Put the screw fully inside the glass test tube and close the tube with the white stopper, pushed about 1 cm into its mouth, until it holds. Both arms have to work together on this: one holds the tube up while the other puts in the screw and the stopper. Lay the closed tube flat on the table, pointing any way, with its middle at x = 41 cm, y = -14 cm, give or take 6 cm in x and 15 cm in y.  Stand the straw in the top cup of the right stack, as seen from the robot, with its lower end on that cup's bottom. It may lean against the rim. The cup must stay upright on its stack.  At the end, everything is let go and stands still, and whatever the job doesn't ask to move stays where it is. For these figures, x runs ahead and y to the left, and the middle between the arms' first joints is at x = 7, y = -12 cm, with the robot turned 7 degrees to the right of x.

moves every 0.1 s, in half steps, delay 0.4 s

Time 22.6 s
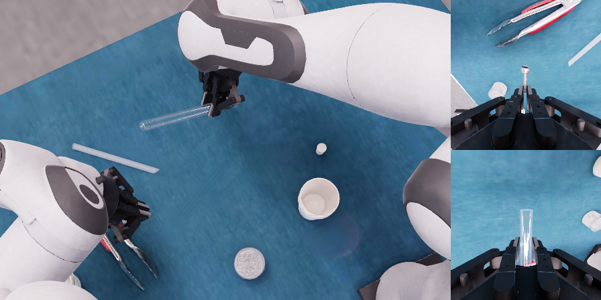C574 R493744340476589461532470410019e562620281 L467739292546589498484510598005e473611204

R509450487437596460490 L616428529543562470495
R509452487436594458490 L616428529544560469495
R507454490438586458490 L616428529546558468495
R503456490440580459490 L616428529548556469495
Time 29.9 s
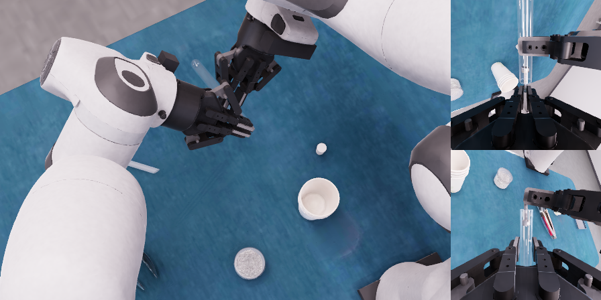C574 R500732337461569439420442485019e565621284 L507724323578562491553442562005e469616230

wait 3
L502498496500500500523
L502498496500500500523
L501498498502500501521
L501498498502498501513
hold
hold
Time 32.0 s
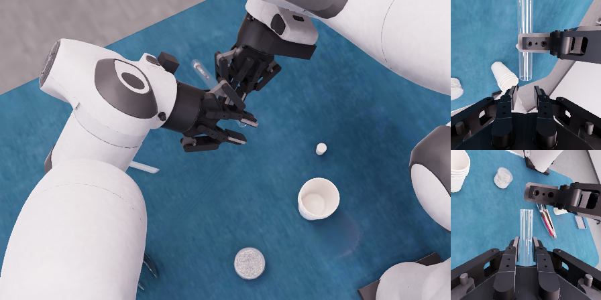C574 R500732337461569440420442485019e566621284 L507722322578562492553441561028e470615227

R654458534480504460490 L530508491499500520500
R669450539479504455490 L510506494496498512500
R673448541480504453490 L504514500498498512500
R671450540478504452490 L510522503498498517500
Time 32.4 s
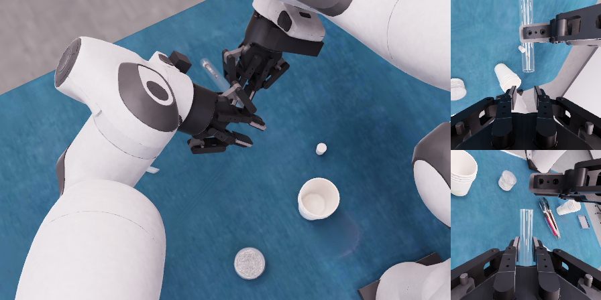C574 R512731339466570437415449489019e568620285 L513721319568573494562447558028e472613222

R668452541479504450490 L542542511499500531505
R667456543478504448490 L570562517502502544505
R660462544478502448490 L601584526504504556506
R653466544479502450490 L620602534505506564500
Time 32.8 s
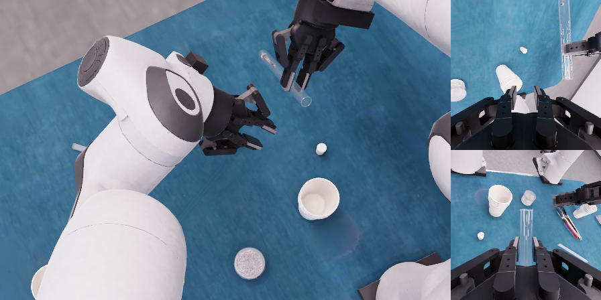C574 R537724345478570432406467495019e572620287 L514723319564577495565450557029e474613220

R622474539482500457490 L630614541505504568500
R596480532483500464490 L633620552505504568500
R558488524486500475490 L623624558504502561500
R530492516490498481490 L610630562503500554500
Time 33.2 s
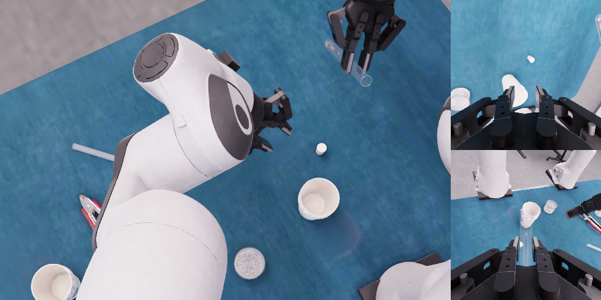C574 R559718349490569428401485499019e574621290 L524732320542591497577466554036e478614224

R517494511491498486490 L571620558502496535500
R511492508491498486490 L537610551500494521500
R511492506492498489490 L507578542499494511500
R511492506492498489490 L495548536499494506500
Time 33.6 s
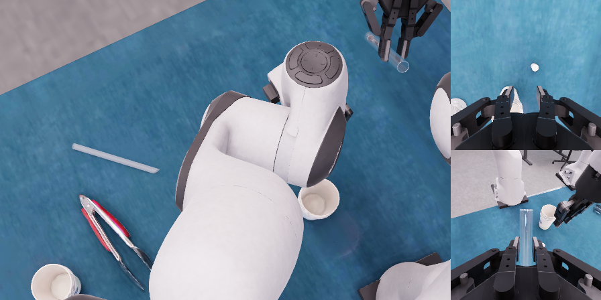C574 R569717352496567426400495501019e574623294 L544748323507600500588494548036e487621238

R508494506494498490490 L496524529500494504500
R506498505497498494490 L500512525500494504500
R503500504 L503510520500496504500
L502514517500496504500
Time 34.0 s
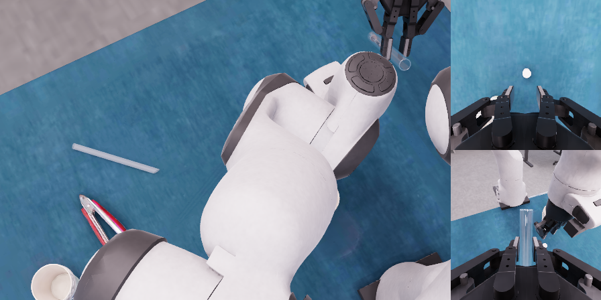C574 R570716352498566425400497500019e573624295 L547758325502600500588499548036e492626246

L501516512
L501514507
L501510503
hold
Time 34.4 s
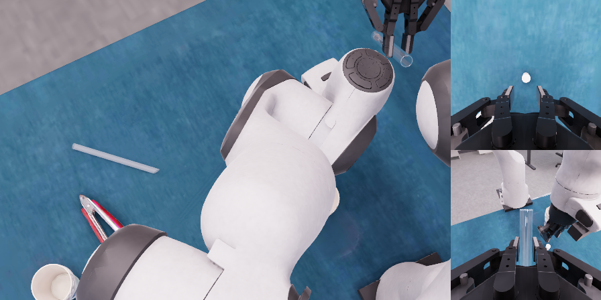C574 R571716353501564423400501499019e572626297 L547758328501600501587498549036e492627248

hold
L498494499
L496494498
L496496498
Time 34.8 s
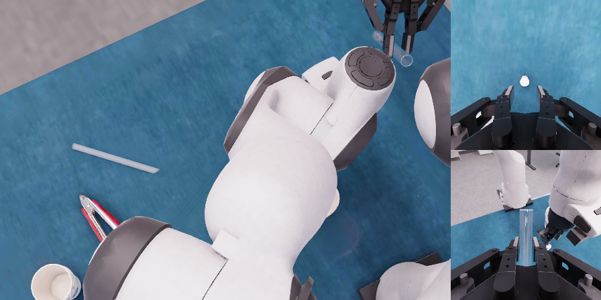C574 R571716353501564423400501500019e571626297 L547760329500600500587500550036e493629250

L497496496
L497496496
L497496496
L497496496
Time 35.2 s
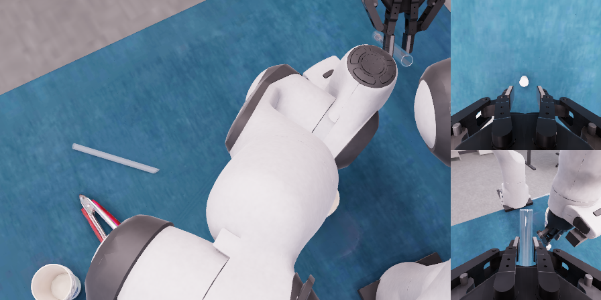C574 R571716353501564423400501500019e571626297 L547760329500600500586500550036e493629250

L497496496
L497496496
R500502496 L497496496
R499502497 L497498496
L497498496
L497500496
L497500496
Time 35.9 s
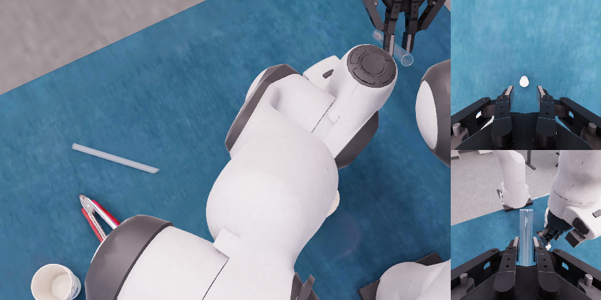C574 R571716353501564424400500499019e572626296 L547760329500600500586500550036e493629250

L497500496
hold
hold
hold
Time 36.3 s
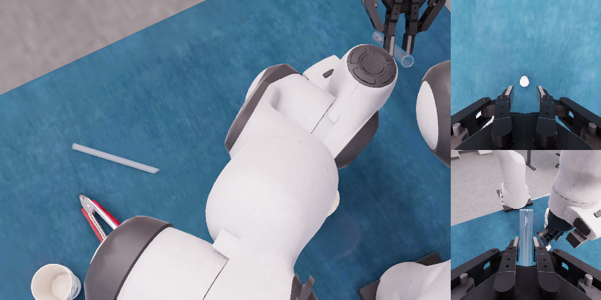C574 R571716353501564423400500499019e572625296 L547760329500600500586500550036e493629249

hold
hold
L500520500
L500538500
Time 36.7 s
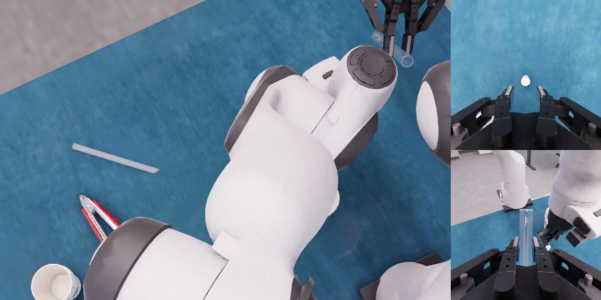C574 R571716353501564423400500499019e572625296 L547760328499600500587501550036e493629250

L499560502
L501576507
L506576510
L510570512
L511556513
L512544515
L514530516
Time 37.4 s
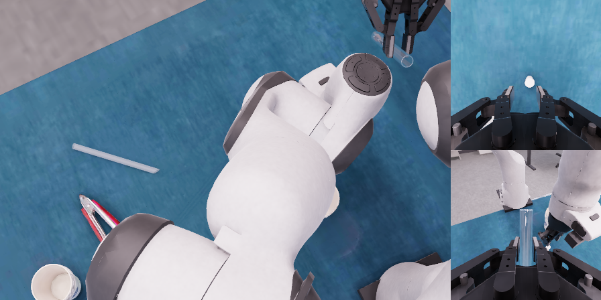C574 R571716353501564423400500499019e572625296 L545767327499600499587502549036e493631252

L514522516
L516518517
L516516517
L516516517
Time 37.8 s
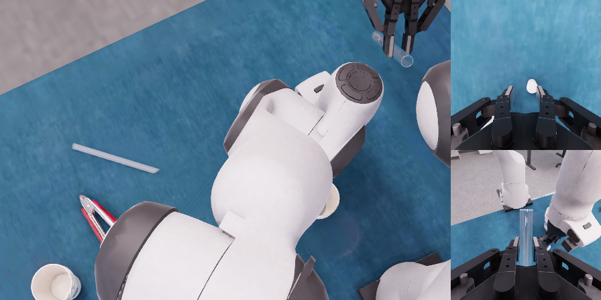C574 R571716353501564423400500499019e572625296 L545772326499600499587502549036e494633254

L516516517
L512516515
L510514512
L503512506
L499510502
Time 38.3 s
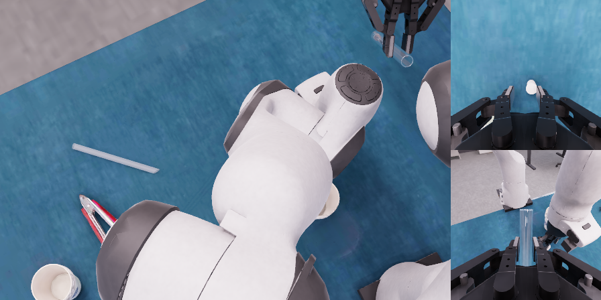C574 R571716353501564424400500499019e572625296 L546772327499600500587501550036e495634255

L494508499
L491504495
L489502494
L490502493
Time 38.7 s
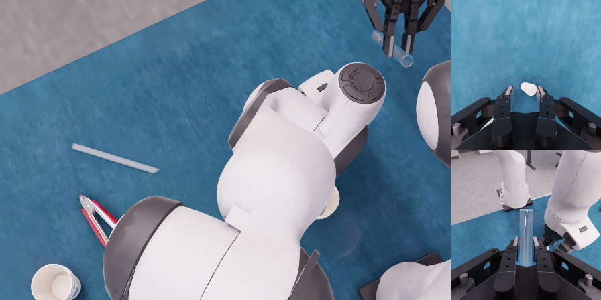C574 R571716353501564424400500499019e572625296 L548773329500600501587499550036e496635256

L490502493
L490502493
L490502493
L490502493
L490502493
L489502490
L489500490
L489500487
L487500486
L485498485
L484498483
L482496482
L481494481
L480492478
L480488478
L480484478
L480482478
L485478481497500501510
L488474485497500501510
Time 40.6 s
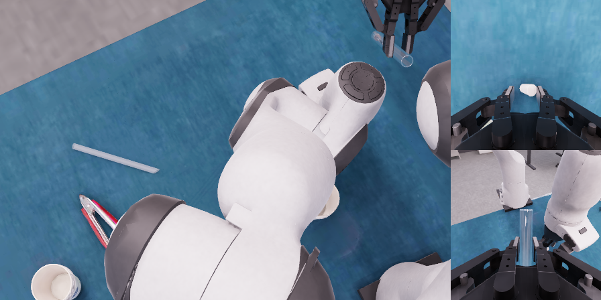C574 R571716353500564424400500499019e572625296 L547773329500600501586499550036e496635256

L493474492497500501514
L503468499498500499506
L504468500498502499505
L510466503
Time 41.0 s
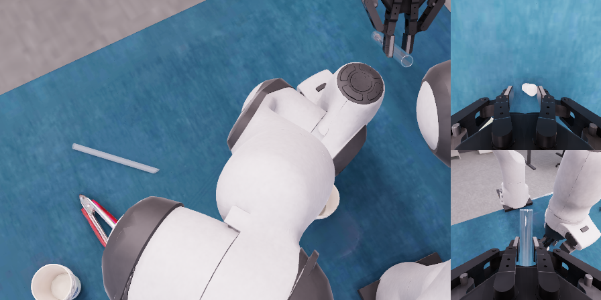C574 R571716353500564424400500499019e572625296 L546773328500600500586500550046e495635255

L512466502
L512466502
L512466502
L512466502
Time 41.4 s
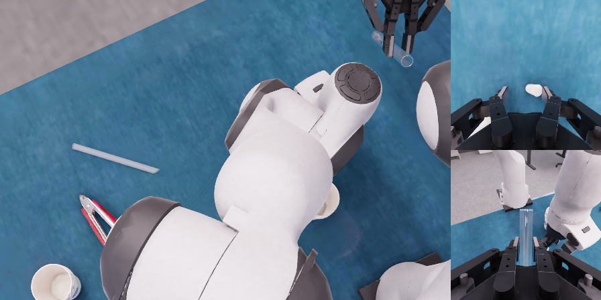C574 R571716353500564424400500499019e572625296 L545773328499600500586501551052e495634255

L514466503
L512468502
L512476499
L505486498
L502498496
L499504497
L499508497
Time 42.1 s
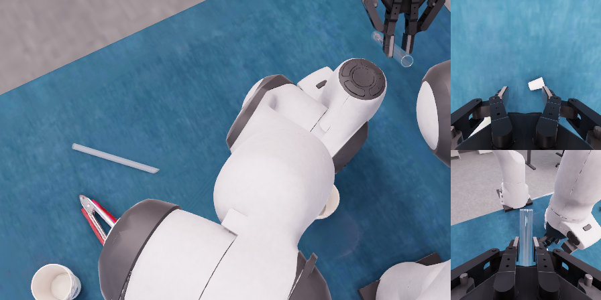C574 R571716353500564424400500499019e572625296 L547769329499600500586501550052e495633254

L499508497
L502506496
L502506496
L503506499
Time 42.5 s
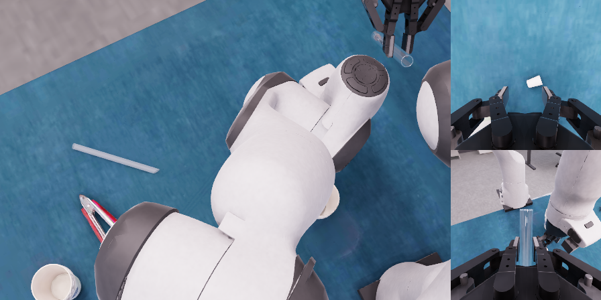C574 R571716353500564424400500499019e572625296 L547768329500600500587500550052e494633254

L502504501
L501504503
L503504504
R524502501 L503484504500508500500
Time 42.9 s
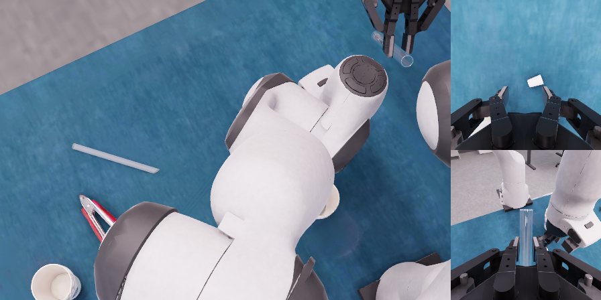C574 R571716353500564424400500499019e572625296 L547768328500600499587501550052e494633254

R548502503 L503466504500516500500
R568502504 L503460506500548500500
R581504504 L503458508500578500500
R564504502 L500462509502602501500
R540504501 L496468512503616504500
R521502500498494499490 L494474511503624504500
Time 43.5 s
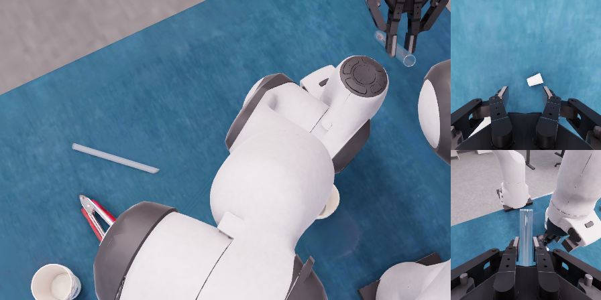C574 R575716354499565424400500502019e573625297 L548767328501600499593500537052e493632254

R512502499498492499490 L496478512502628505500
R507502499498492499490 L498480512503628504500
R506502501 L499484515503630504500
R504502500 L501488516503630504500e485506512
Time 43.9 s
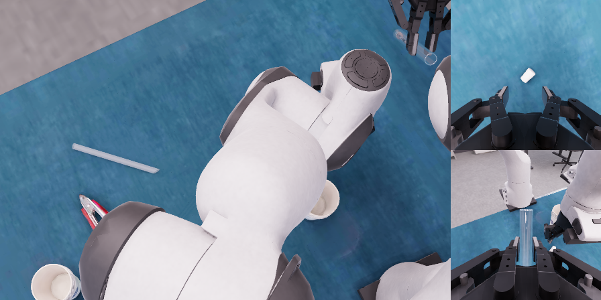C574 R581716354498565424400500503019e575625297 L549764329502600499599498488052e490632254

R504502502 L501492516503630504500e488510514
R504502502 L502494517503630504500
L504494518502628505500
L504494518502628505500
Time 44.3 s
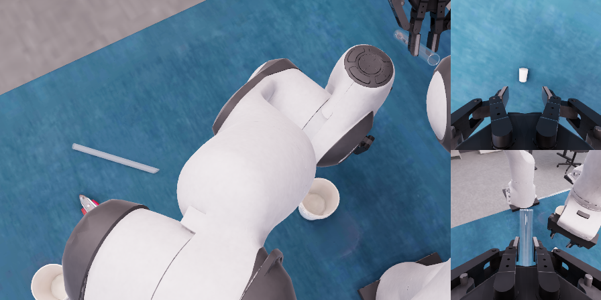C574 R581716354501564423400500499019e574626297 L549761329502600500565499424052e486631255

L503494520501628503500
L503494520501630503500
L503494520501630503500
L503494520501630503500
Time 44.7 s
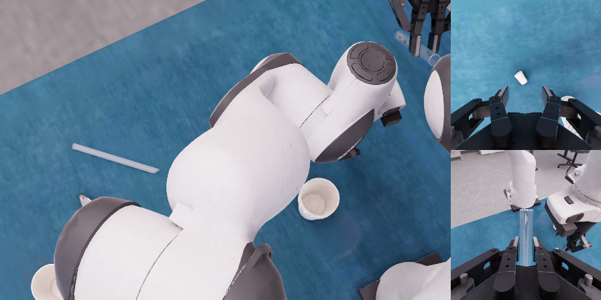C574 R582717354501564423400500499019e574626298 L550760330501600500513500401052e484632256

L503494520501628503500
L505496521501628503500
L505496521501628503500
L506496519501630503495e482522522
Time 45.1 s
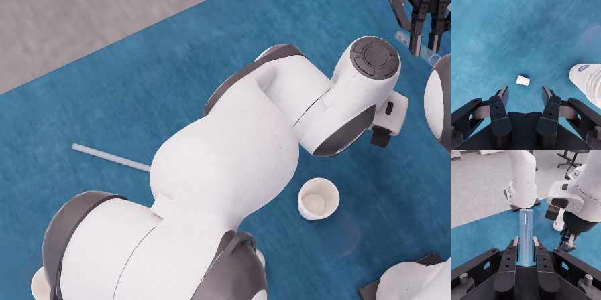C574 R582717354501564423400500499019e574626298 L550759331501600500449500414052e480633259

L506496519501630503495e482522522
L504496518503630504500
L504496518503628504500
L504504518501622503500
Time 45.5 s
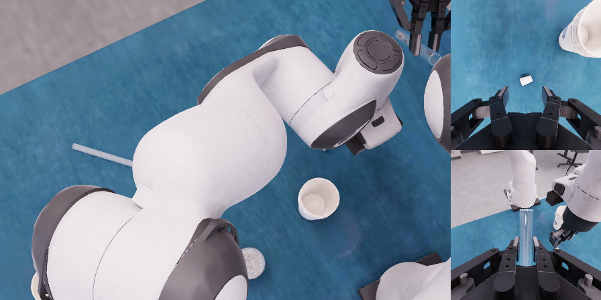C574 R582716354501564423400500499019e574626298 L551757332501600499404501472049e476636261

L502514517501618503500
L502538517501582503500
L501558514501550503500
L501550512499524502500
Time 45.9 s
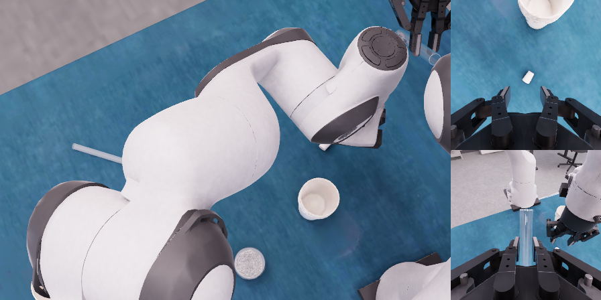C574 R582716354501564423400500499019e574626298 L552756333501600500407501536047e473638264

L502536513500512500500
L501518516502506501500
L499508520505504503500
L499504520505504503500
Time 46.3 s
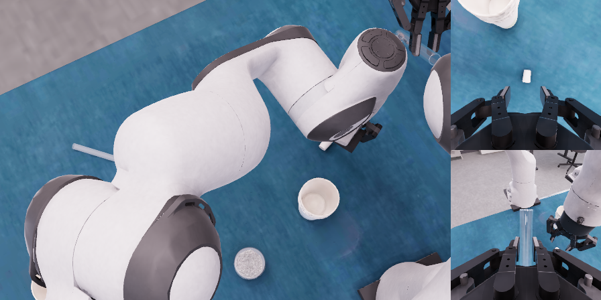C574 R582716354501564423400500499019e574626298 L552761333501600499419501559047e471641266

L498504517505502503500
L500504513
L500506509
L500506504
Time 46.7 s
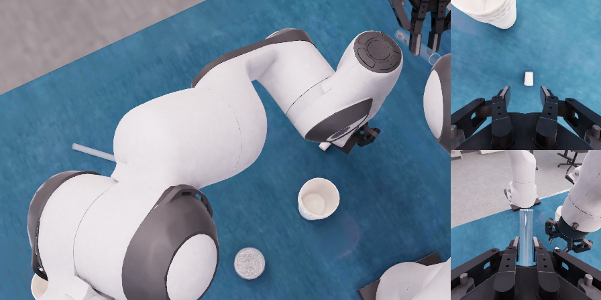C574 R582716354501564423400500499019e574626298 L552763333501600498421502561047e471644268

L502504501
hold
hold
hold
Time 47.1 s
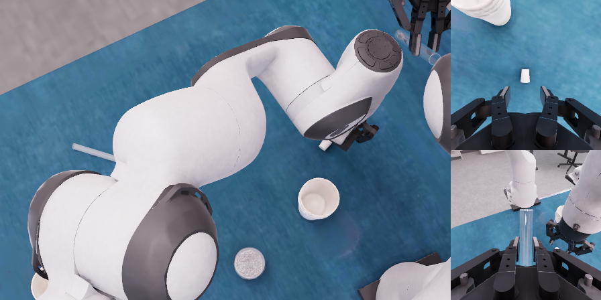C574 R582716354501564423400500499019e574626298 L552763335501600500421501562047e471644269

hold
hold
hold
hold
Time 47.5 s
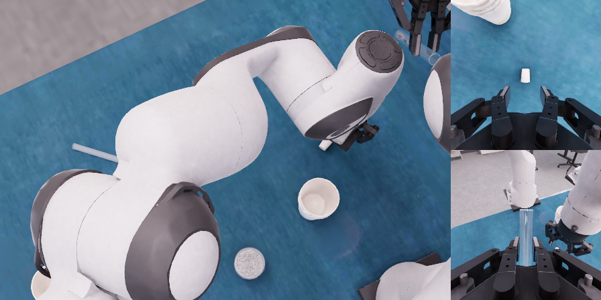C574 R582716354501564423400500499019e574626298 L552764335501600500421501562047e471645269

hold
L498514499
L499528497500502500500
L499542497
L504552497
L507558499501502498500
L509558500
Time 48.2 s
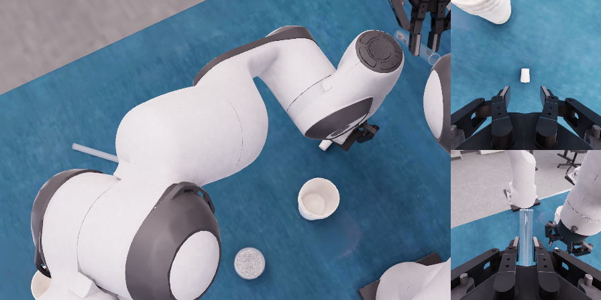C574 R582716354501564423400500499019e574626298 L551765335499600500421500562047e472645270

L512548502
L512536504500502496500
L512526507
L511520508
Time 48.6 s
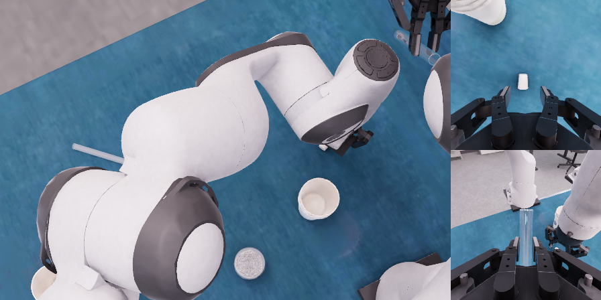C574 R582716354501564423400500499019e574626298 L550773334498600499422499563047e473648271

L510514507
L511510506
L511506506
L511506506
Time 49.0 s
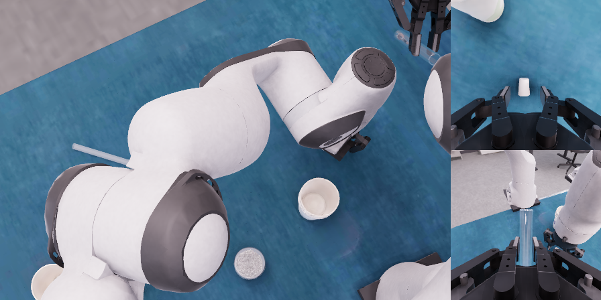C574 R582716354500564423400500499019e574626298 L551776334498600499422499563047e473651273

L509504505
L507504504
L504504502
hold
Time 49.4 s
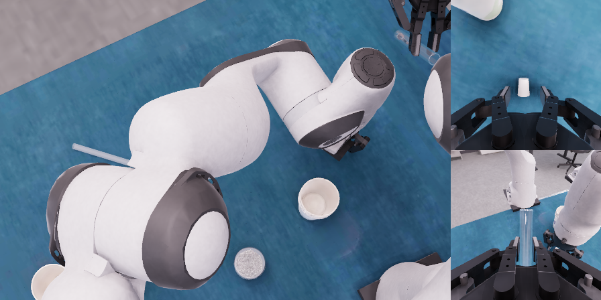C574 R582716354500564423400500499019e574626298 L551777334498600499422499563047e473651273

hold
hold
hold
hold
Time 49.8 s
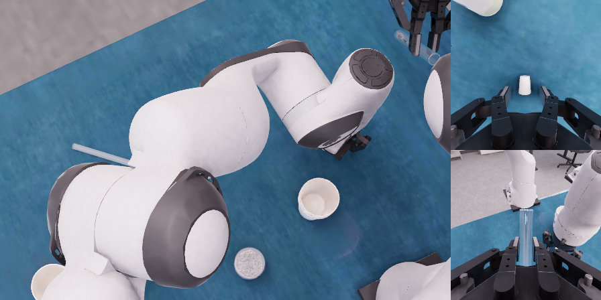C574 R582716354500564423400500499019e574626298 L552777335500600499422500563047e473652274

L500498500500500500460
L500498500500500500460
L500500500500500500460
L501500498500500500466
L501500498500502500475
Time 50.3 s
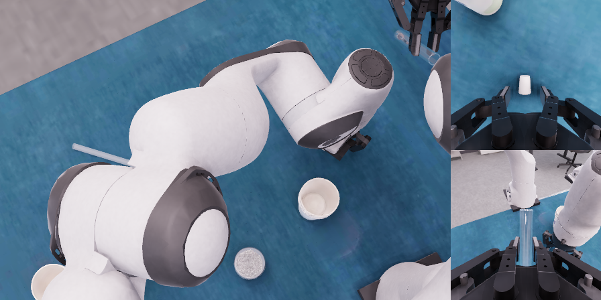C574 R582716354500564423400500499019e574626298 L552778335500600500422500563039e473652274

L499500497500500500482
L499500497500500500482
L499500497500500500482
hold
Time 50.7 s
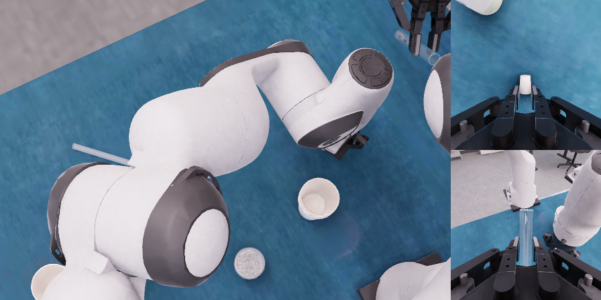C574 R582716354500564423400500499019e574626298 L552778335500600500422500563018e473652274

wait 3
L499478497
L499456497
L496410495501488498490
L489366492500474496490
L472364481499440493490
L453378464497410492490
L442410451492390489490
L443434445491382486490
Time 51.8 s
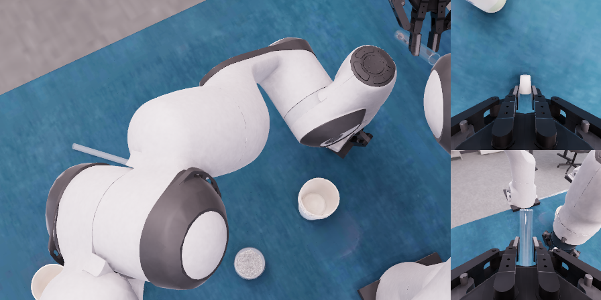C574 R582716354500564423400500499019e574626298 L555768336505600501418504557018e471647270

L444448443488378485490e496410405
L448450443484376483490
L449448446482376484490
L448446448480376483490
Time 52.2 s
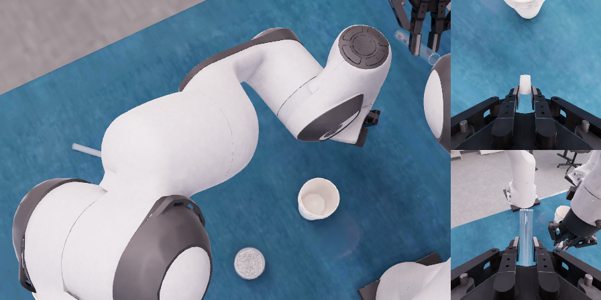C574 R582716354500564423400500499019e574626298 L551755334511599502402511516018e469637263

L447446450477376483490
L447448450474378484490
R480504496503500504490 L447452450472378485490
R459508492504500509490 L449452451469380486490
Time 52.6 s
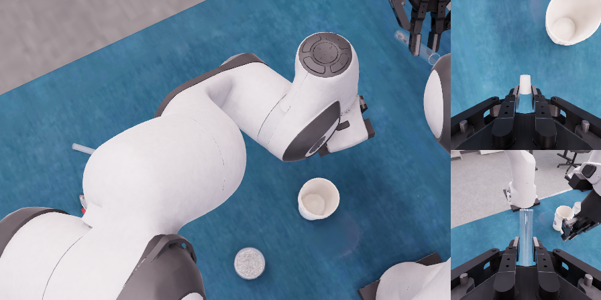C574 R582716354500564423400500499019e574626298 L546749329522597502413521455018e467628252

R419516482507498517490 L449454451465380484490
R387522474509498525490 L448456452463380485490
R360530465515496533490 L446458453458382485490
R346534457518496534490 L446460451455384487490
